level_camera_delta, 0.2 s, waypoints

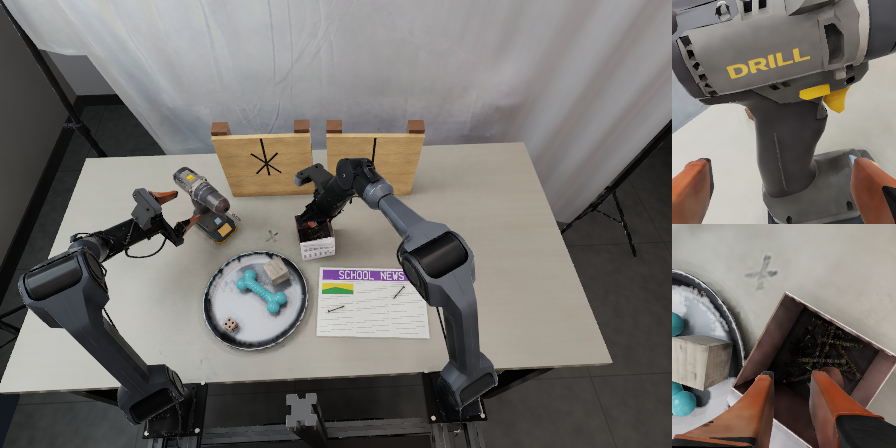R -56 807 517, -42 91 8, 70 27 66, 22. L -388 817 560, 59 35 73, 69 24 -68, 80. Camera 942, 0 85 53, 100 0 0

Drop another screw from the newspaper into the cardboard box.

R515474444513462481501 L500500500500500500501
